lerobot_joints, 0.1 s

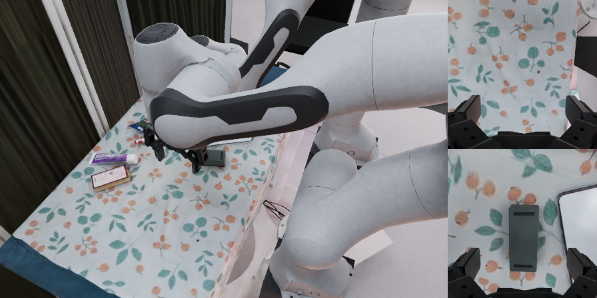R joints 46 2 -12 -142 1 144 -32, 392 17 133, 0 0 -100, 34 -94 0, 85. L joints 1 -41 -1 -154 0 114 45, 329 249 297, 0 1 -100, -100 0 0, 85. Camera 39 636 898, 27 -59 -76, -91 -41 0
{"right_j1.pos": 46.2, "right_j2.pos": 1.9, "right_j3.pos": -12.0, "right_j4.pos": -141.9, "right_j5.pos": 1.0, "right_j6.pos": 143.8, "right_j7.pos": -31.7, "right_grip.pos": 100, "left_j1.pos": 0.8, "left_j2.pos": -40.7, "left_j3.pos": -1.1, "left_j4.pos": -154.3, "left_j5.pos": -0.2, "left_j6.pos": 113.6, "left_j7.pos": 44.7, "left_grip.pos": 100}

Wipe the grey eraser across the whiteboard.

{"done": true}
